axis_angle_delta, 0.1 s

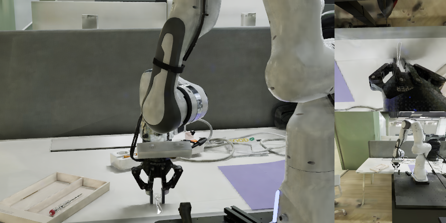R 338 262 15, 0 0 -100, 6 100 0, 26. Camera -945 473 582, 95 -18 -25, -18 -98 0

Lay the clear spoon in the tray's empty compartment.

position: -0.1 -0.1 0.1; rotation: 0.00 -0.02 -1.00 0.3; gripper: 2.4
